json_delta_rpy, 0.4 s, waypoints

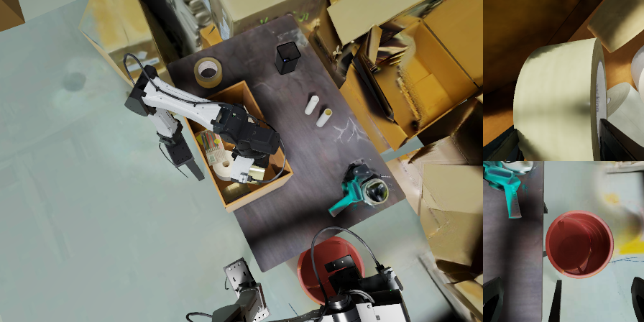R 272 -357 301, 47 -2 -88, -2 -100 1, 98. L 219 39 187, 17 -33 -93, -64 68 -36, 57. Camera 75 -122 1047, 11 22 -97, 89 -46 0

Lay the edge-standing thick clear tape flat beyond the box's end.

{"right": {"position": {"x": -0.1, "y": 0.0, "z": 0.1}}, "left": {"position": {"x": -1.0, "y": 4.0, "z": 5.4}, "rotation": {"roll": -1.0, "pitch": 1.1, "yaw": 0.5}, "grip": 0.16}}
